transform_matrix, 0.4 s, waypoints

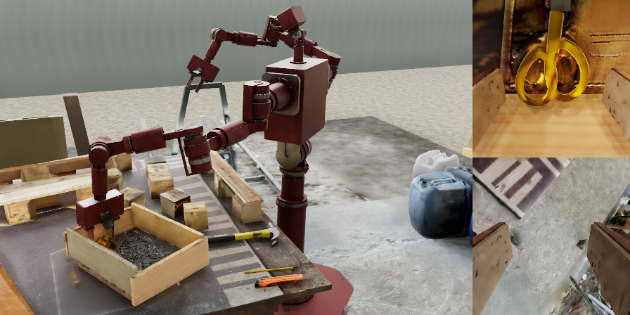R 570 -87 323, 32 42 -85, 94 -4 34, 46. L 292 891 58, 12 -3 -99, 24 97 0, 62. Base. Camera -736 1911 830, 44 -83 -34, -88 -47 0
right matrix: -0.104 0.940 0.324 0.570 0.909 -0.042 0.415 -0.087 0.404 0.337 -0.850 0.323; gripper: 0.046
left matrix: -0.963 0.244 0.117 0.292 0.242 0.970 -0.029 0.891 -0.120 0.001 -0.993 0.058; gripper: 0.062
base: 0.000 0.000 0.000

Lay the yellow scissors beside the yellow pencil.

right gripper: 0.045
left matrix: -0.963 0.243 0.117 0.293 0.242 0.970 -0.028 0.889 -0.120 0.002 -0.993 0.053
